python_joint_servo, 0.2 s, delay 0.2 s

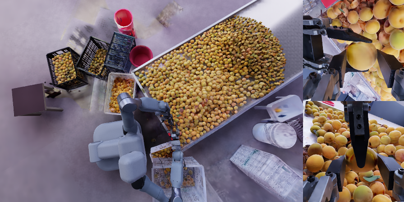R joints -152 -49 100 110 54 12 -9, 409 167 150, 11 97 -22, 90 0 45, 43. L joints 71 56 -17 -125 29 -18 -25, 406 168 151, 37 -61 -71, 23 79 -56, 41. Camera 197 291 1417, 3 11 -99, 98 -18 1
right.servo_j([-2.647, -0.858, 1.751, 1.925, 0.935, 0.206, -0.157])
right.gripper.move(0.043)
left.servo_j([1.236, 0.972, -0.290, -2.178, 0.512, -0.316, -0.444])
left.gripper.move(0.041)

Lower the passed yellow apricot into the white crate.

right.gripper.move(0.038)
left.servo_j([1.235, 0.979, -0.292, -2.180, 0.509, -0.315, -0.440])
left.gripper.move(0.056)
